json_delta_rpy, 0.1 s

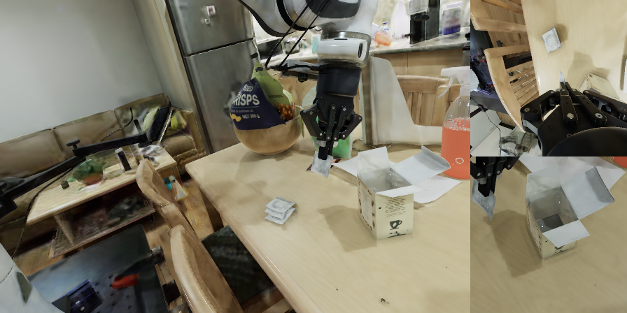R 575 -5 170, -38 -3 -92, 91 -17 -37, 4. Camera 229 -387 416, 35 85 -39, 86 -46 -23

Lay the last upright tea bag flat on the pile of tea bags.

{"arm": {"position": {"x": -5.5, "y": 9.3, "z": -5.4}, "rotation": {"roll": 0.3, "pitch": 2.6, "yaw": 2.0}, "grip": 0.00}}
